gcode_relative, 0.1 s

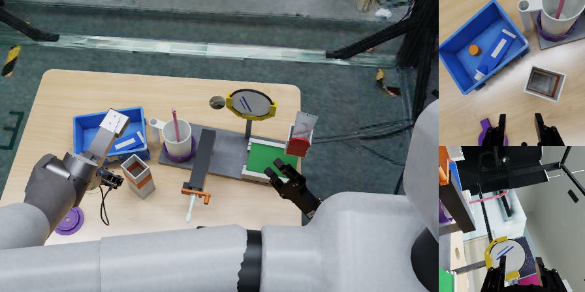R 328 138 186, 63 73 25, -1 -32 95, 41. L 296 521 154, 45 0 -89, -33 -93 -16, 41. Camera -147 225 1115, 49 4 -87, 8 -100 0

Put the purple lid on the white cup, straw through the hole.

T1 G91 G1 X0.0 Y0.0 Z0.0 A0.0 B0.0 C0.0 S42.4
T2 G91 G1 X-2.3 Y10.5 Z-6.6 A-0.5 B1.2 C1.9 S41.3
